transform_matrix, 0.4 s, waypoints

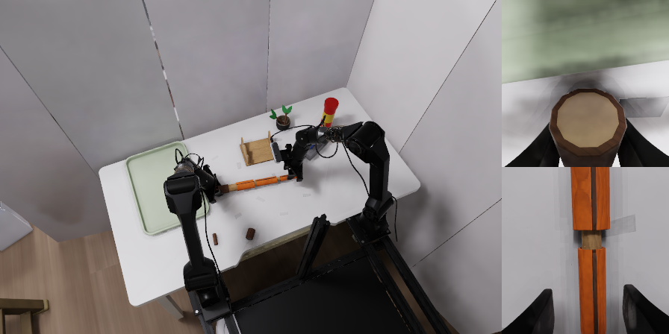R 304 -133 58, 3 24 -97, 98 -17 -1, 42. L 355 140 18, -8 -45 -89, 98 -18 0, 34. Camera -333 279 1292, 49 -20 -85, -38 -92 -1
right matrix: 0.170 0.985 0.032 0.304 0.955 -0.173 0.241 -0.133 0.243 -0.010 -0.970 0.058; gripper: 0.042
left matrix: 0.154 0.984 -0.083 0.355 0.877 -0.176 -0.447 0.140 -0.454 -0.004 -0.891 0.018; gripper: 0.034

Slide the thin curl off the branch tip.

right matrix: 0.169 0.985 0.037 0.310 0.956 -0.172 0.239 -0.125 0.241 -0.005 -0.970 0.020; gripper: 0.043
left gripper: 0.023
